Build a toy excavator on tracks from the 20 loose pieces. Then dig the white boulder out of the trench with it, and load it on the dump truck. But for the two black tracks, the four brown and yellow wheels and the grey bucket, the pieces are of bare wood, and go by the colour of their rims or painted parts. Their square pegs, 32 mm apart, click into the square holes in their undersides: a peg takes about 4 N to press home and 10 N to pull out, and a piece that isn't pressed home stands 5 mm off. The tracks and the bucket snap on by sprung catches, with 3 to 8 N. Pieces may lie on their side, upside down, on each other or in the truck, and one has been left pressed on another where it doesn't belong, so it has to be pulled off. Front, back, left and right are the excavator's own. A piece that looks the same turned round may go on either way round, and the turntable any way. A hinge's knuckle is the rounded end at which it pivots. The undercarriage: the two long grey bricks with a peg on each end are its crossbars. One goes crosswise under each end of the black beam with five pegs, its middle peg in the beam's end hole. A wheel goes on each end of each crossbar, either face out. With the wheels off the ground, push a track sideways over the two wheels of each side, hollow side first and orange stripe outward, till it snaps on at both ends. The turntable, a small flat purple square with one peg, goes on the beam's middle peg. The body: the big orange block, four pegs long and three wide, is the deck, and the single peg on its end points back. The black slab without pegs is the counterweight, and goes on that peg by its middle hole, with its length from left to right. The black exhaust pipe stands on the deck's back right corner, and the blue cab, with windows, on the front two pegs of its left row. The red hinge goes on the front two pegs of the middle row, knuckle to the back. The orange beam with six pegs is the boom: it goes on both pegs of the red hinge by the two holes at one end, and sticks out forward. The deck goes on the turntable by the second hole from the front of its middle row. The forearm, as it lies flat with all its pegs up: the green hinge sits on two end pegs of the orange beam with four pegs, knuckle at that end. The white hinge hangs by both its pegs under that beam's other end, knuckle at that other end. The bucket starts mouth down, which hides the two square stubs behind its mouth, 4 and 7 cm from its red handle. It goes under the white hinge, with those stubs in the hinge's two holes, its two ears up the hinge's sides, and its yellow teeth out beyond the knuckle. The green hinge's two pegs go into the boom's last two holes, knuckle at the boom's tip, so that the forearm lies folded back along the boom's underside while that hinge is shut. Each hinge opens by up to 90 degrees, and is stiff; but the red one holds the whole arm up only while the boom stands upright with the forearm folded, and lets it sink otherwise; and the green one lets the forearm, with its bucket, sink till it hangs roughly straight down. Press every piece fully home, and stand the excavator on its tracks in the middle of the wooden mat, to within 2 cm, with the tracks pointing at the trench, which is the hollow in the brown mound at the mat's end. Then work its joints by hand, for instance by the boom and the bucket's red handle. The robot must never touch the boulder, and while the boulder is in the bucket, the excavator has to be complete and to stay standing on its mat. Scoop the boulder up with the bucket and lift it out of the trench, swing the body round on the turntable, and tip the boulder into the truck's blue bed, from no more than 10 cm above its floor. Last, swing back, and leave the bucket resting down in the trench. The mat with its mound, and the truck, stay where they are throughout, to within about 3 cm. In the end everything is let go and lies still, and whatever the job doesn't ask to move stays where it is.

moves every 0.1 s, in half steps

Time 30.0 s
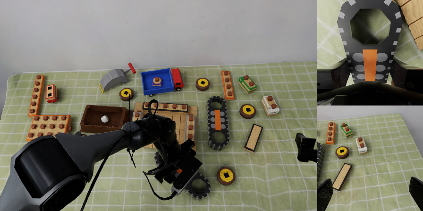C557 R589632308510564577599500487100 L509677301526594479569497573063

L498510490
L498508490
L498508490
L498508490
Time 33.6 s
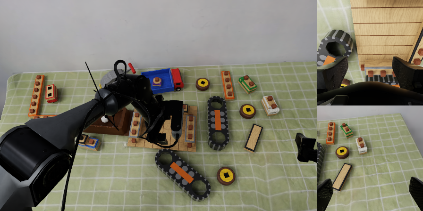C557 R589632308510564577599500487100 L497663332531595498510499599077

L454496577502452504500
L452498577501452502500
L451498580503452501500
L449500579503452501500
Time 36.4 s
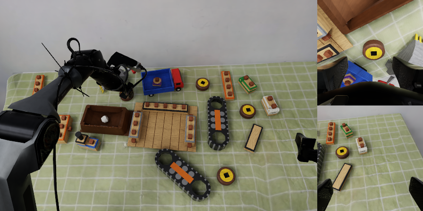C557 R589632308510564577599500487100 L461665373520594528417501556077

L490500516
L491498513
L493498510
L498498505
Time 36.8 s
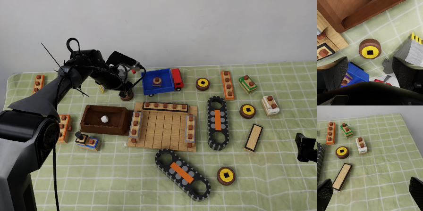C557 R589632308510564577599500487100 L459665374519594530417499555077

hold
hold
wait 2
L504512503
L505524506
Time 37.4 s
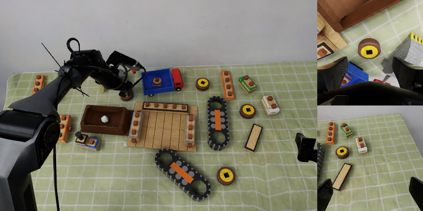C557 R589632308510564577599500487100 L459666375519593530417499555077

L508536512
L510540513
L512534512
L511528510
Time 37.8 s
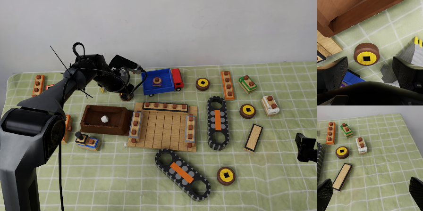C557 R589632308510564577599500487100 L459672377518594530416499554077

L512522507
L513518505
L513516505
L512510503
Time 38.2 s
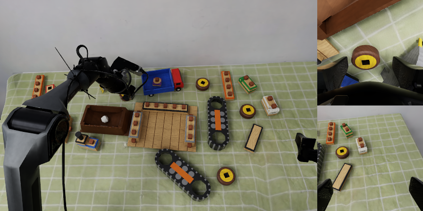C557 R589632308510564577599500487100 L460676378518594530416499554077

L512510503
L512512503
L512512501
L511508499
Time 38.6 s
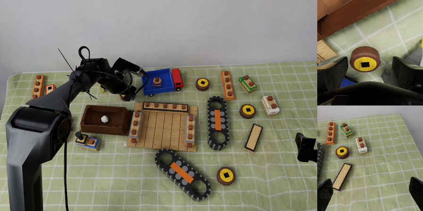C557 R589632308510564577599500487100 L460678379518594530416499555077

L510504498
L510500498
L510500498
L510500498
L510500498
L510500498
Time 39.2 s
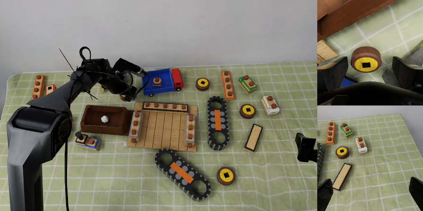C557 R589632308510564577599500487100 L461678379518594530416499555077

L505500497
hold
hold
hold
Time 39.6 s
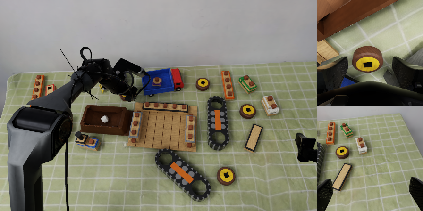C557 R589632308510564577599500487100 L461678379518594530417499555077

L500500500499500498461
L500500500499500498461
L500500500500500500476
L498500501500500500488
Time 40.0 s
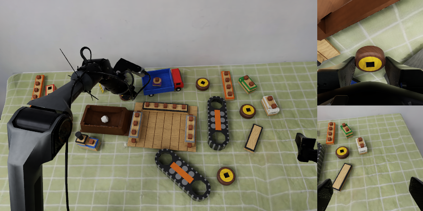C557 R589632308510564577599500487100 L462678379519593530416500555051

L497500499500500500488
L497500499500500500488
L499482498
L499466498501502502490
L500434496
L503404496
L526414485501510502490
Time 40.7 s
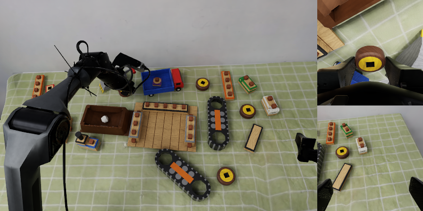C557 R589632308510564577599500487100 L462672379520594529417500556051

L551438472501518502490
L570462461499524503490
L580478454497528504490
L579482452499528503490
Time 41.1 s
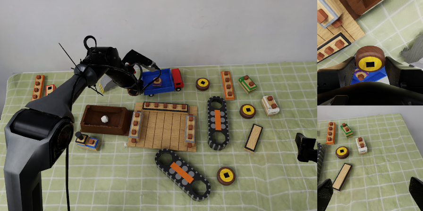C557 R589632308510564577599500487100 L474665374523594527424500565051

L577482453501528502490
L550484466501518502490
L550488461498518501490
L556490454498522501490
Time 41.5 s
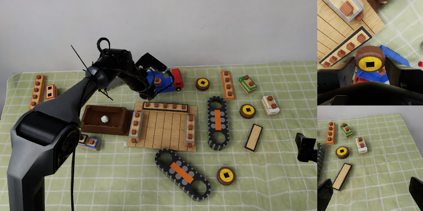C557 R589632308510564577599500487100 L484663369525594525433499574051

L565492445498526501490
L550492455498520501490
L551492452498520501490
L553492449498522501490
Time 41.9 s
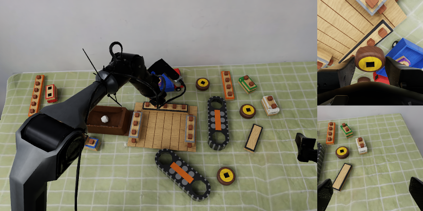C557 R589632308510564577599500487100 L493663362528594521442499582051

L561492441498524501490
L546492452497518499490
L547494449497520499490
L551494443498522501490
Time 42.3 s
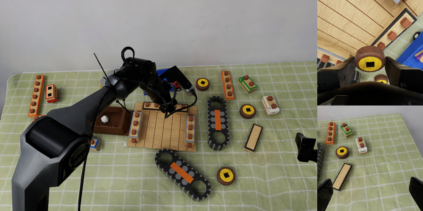C557 R589632308510564577599500487100 L501663355530594517452499588051

L555494434500526500490
L542492447500520500490
L542492447500520500490
L547492445500522500490
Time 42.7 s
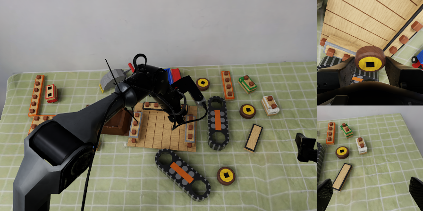C557 R589632308510564577599500487100 L509663346531594513463499593051

L554494435499524498490
L540494448499520498490
L538494445499520498490
L540494439502522499490
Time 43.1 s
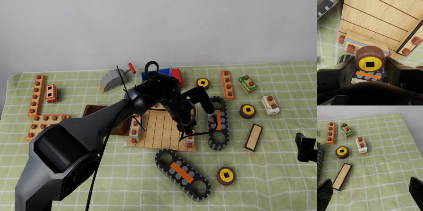C557 R589632308510564577599500487100 L516663337533594509474500597051

L547494430502526499490
L536494446501518497490
L534496445501518497490
L536498439501522497490
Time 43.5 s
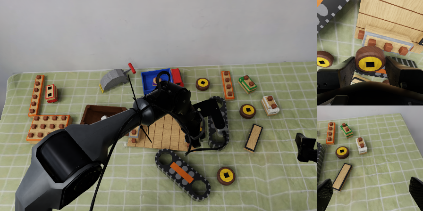C557 R589632308510564577599500487100 L523664328534594505486500599051

L541498428502526499490
L531496444501520497490
L529508444501518497490
L527518445501518497490
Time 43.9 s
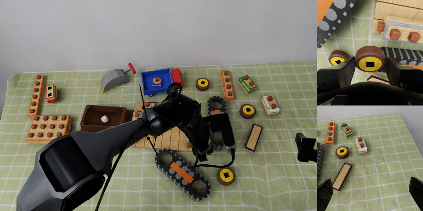C557 R589632308510564577599500487100 L528666319535594501498500600051

L527524443501518497490
L521518455500514500490
L511524475500508500490
L503532492
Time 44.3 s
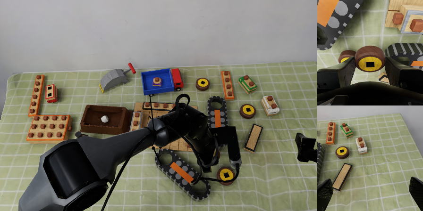C557 R589632308510564577599500487100 L531668313536593499505499600051

L498540496
L498538496
L498530496
L498524496
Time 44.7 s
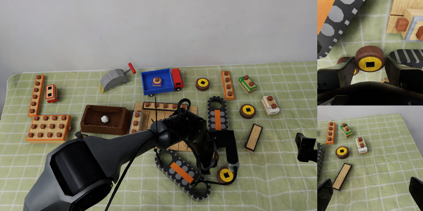C557 R589632308510564577599500487100 L531674313536593499506499600051

L498522496
L497522495
L497524495
L497522495
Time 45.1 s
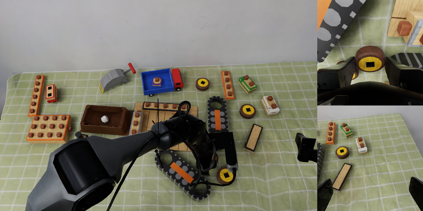C557 R589632308510564577599500487100 L531676313536593499505499600051

L497516495
L497510495
L497508495
L497506495
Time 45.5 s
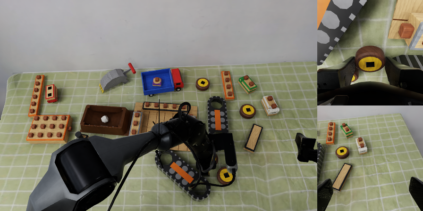C557 R589632308510564577599500487100 L531678313536593499505499600051

L497506495
L498504496
hold
hold
hold
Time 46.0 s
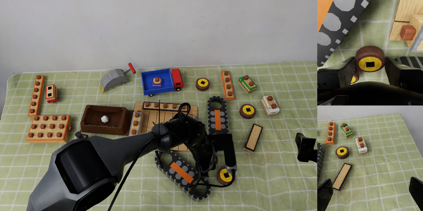C557 R589632308510564577599500487100 L531678312535594499505499600051

L499500498500500500516
L499500498500500500516
L499500498500500500510
hold
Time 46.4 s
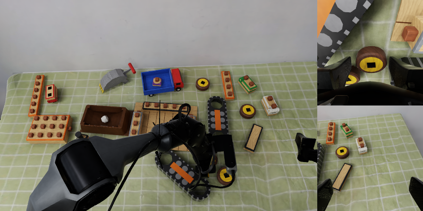C557 R589632308510564577599500487100 L531678312535594499506500600065

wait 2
L495480503
L487462501
L467456491498508501500
L449456480495514504500
L435484464493526508500
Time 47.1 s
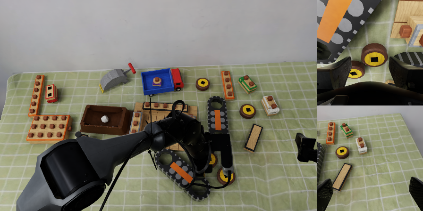C557 R589632308510564577599500487100 L527673310535594497511500599065

L431510455489530510500
L440520457490530507500
R495506518499496498500 L437522454487532506500
R490512536496492497500 L430524453485534505500
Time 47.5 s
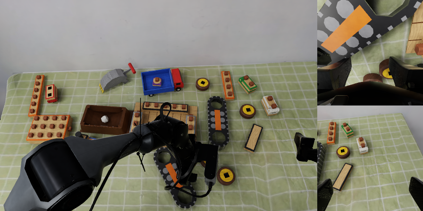C557 R588633309508564576599500489100 L518676303531594486527505596065

R493512536498494496500 L440518462486530504500
R483510550501490493500 L453506500488520499492
R471510562503486492500 L464496537490512493492
R461510573505482491500 L467490562491506491500
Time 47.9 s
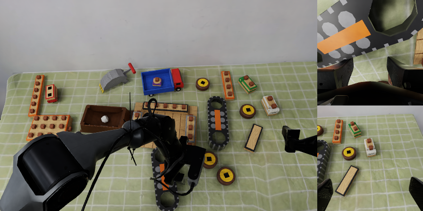C557 R584636317504566575600499496100 L511677304531592478537509592058

R474504554506488493500 L478492548494504492500
R467502548508488494500 L486490551497500493500
R454504548508484494500 L491488562497496495500
R440504557509482496500 L493484576497492493500
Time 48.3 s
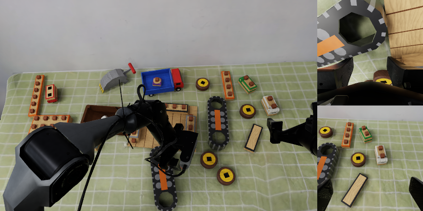C557 R577638325498564577600497505100 L509675314536591478537508593058

R456500543509486496500 L491486562497492495500
R452500538509486496500 L489484561497492495500
R440500537510482498500 L486484569499492494500
R427502543510480498500 L485480577499490494500
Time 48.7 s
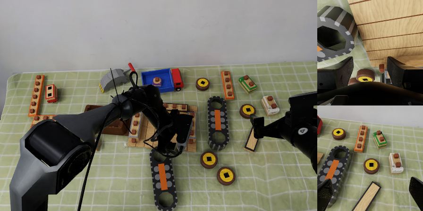C557 R567641331491563577599496515100 L508673325540590481532506595058

R446500532510484498500 L486484560500490496500
R442498527511484499500 L481484558498490496500
R432500525512482501500 L477484564498490496500
R420502526512478501500 L475480574500488496500
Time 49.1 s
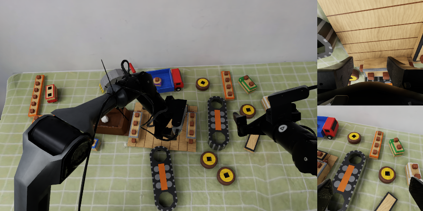C557 R557643335483560578597495524100 L506671337544589485527503596058

R440498519509484500500 L476484558498490496500
R439496515510482502500 L471484556498490496500
R428498511511480504500 L466484560498488496500
R415502511511478506500 L462482571500486496500
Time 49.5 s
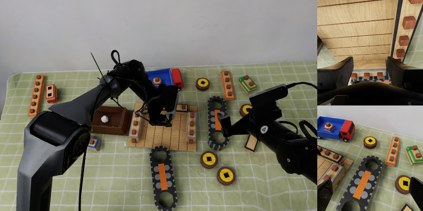C557 R546644337475558577594496534100 L501668348547588489522500598058

R435498508511482504500 L467486553498490496500
R434498504509482505500 L465484552498490496500
R425498500509480505500 L457482555500490496500
R417500497510478507500 L455480559500488496500
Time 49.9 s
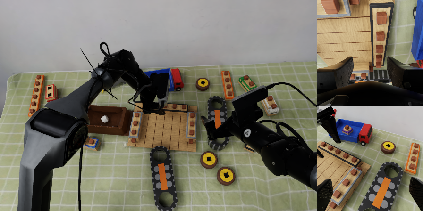C557 R534646336465555576590498543100 L496666358549587494516498599058

R435498497509482505500 L460484547500490496500
R445496495507484506500 L474490525497494499500
R448496493507486506500 L488496508
R452496492506486504500 L495498498
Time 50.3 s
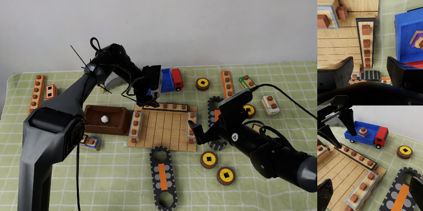C557 R526647335458553573586499550100 L492665363550586497512496599058

R459496493506488504500 L496498497
R465494496504490505500 L496498497
R471494498504492505500 L496498497
R472494497505492502500 L496498497
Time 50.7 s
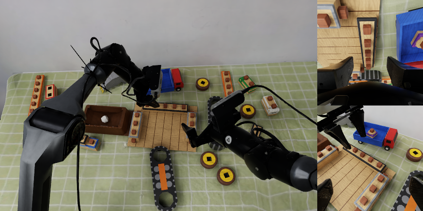C557 R521648334454552572584500554100 L492665363550586496512498599058

R474494497505492502500
R477494498505492502500
R477492498506492504500
R482492500505494502500
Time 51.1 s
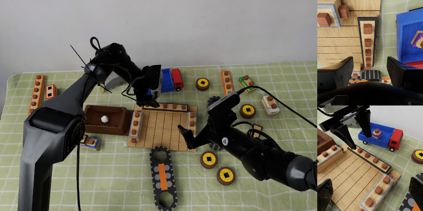C557 R518648333451552571582500557100 L492665363550586496512498599058

R487492500505496502500
R489492501
R492492502
R495492503
